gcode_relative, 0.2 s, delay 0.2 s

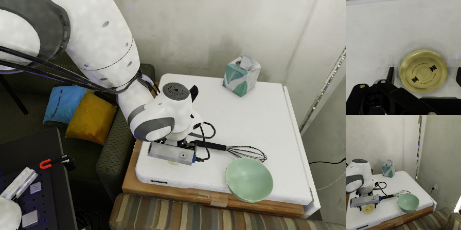R 542 43 9, 2 6 -100, -76 65 2, 88. Camera 343 -363 739, 29 60 -74, 90 -43 0

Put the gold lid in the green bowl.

G91 G1 X0.2 Y-0.5 Z0.4 A0.0 B0.0 C0.0 S88.0
